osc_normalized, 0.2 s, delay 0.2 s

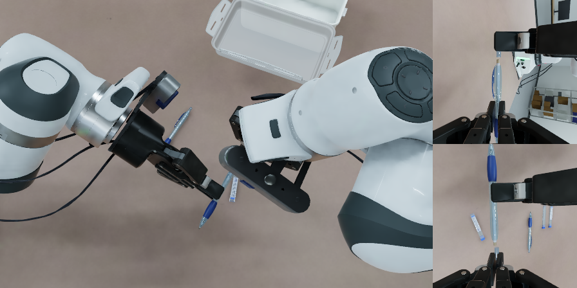R 295 -59 171, 25 33 -91, 44 80 41, 5. L 224 -5 161, -43 -81 -41, -25 -33 91, 8. Camera 0 -3 799, 43 -1 -90, 0 -100 1

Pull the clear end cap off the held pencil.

[0.110, -0.084, 0.003, -0.005, 0.000, -0.024, 0.99, 0.000, 0.000, 0.000, 0.000, 0.000, 0.000, 0.99]
